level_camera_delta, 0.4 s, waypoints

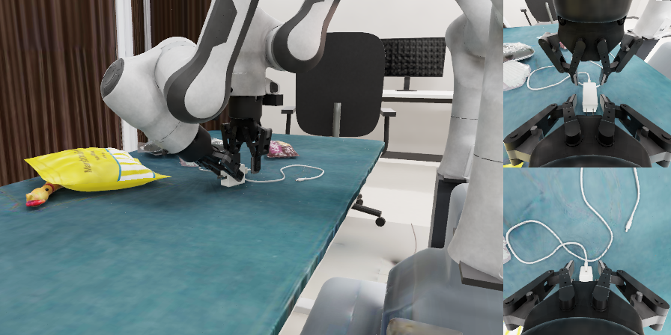R -13 205 887, 0 100 0, 74 0 -67, 50. L -51 215 850, 54 63 57, 73 -1 -69, 50. Camera 244, 0 23 97, 100 0 0

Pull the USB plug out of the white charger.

R501498500500500500499 L503502499498499502501
